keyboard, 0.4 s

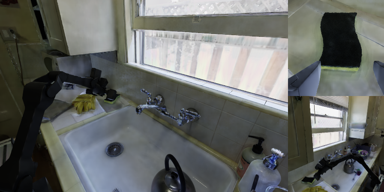R -249 419 807, 18 66 73, 95 7 -30, 55. Camera 503, 1 46 89, 100 -2 0

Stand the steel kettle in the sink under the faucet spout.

> a3 r35 s51 i4 e8 j4 x1
